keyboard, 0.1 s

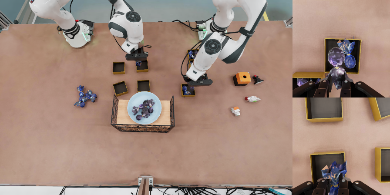R -68 857 583, 0 100 -4, -100 0 -2, 17. L 273 860 423, -1 100 2, -100 0 -5, 20. Camera 934, -2 94 35, 100 2 0

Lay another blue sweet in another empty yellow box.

R> d1 x17 L> f1 x20
